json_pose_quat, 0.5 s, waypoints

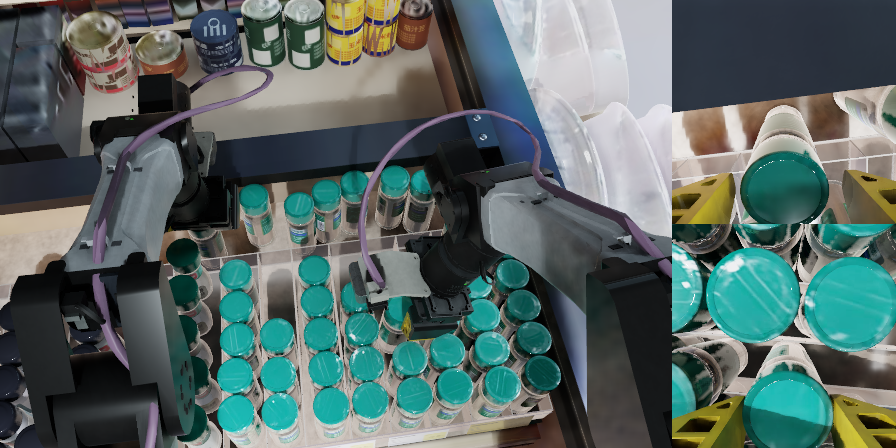R 373 -79 118, -3 38 -92, 100 9 0, 41. L 536 166 115, 23 -3 -97, -9 -100 1, 56. Camera 106 43 801, 50 -7 -86, -14 -99 0
{"right": {"position": [0.373, -0.079, 0.118], "rotation": [0.142, -0.663, -0.723, -0.133], "gripper": 0.041}, "left": {"position": [0.536, 0.166, 0.115], "rotation": [0.010, 0.992, -0.043, 0.116], "gripper": 0.056}}

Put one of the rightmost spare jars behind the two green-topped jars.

{"right": {"position": [0.375, -0.080, 0.119], "rotation": [0.137, -0.662, -0.724, -0.134], "gripper": 0.030}, "left": {"position": [0.537, 0.166, 0.115], "rotation": [0.010, 0.992, -0.043, 0.117], "gripper": 0.052}}
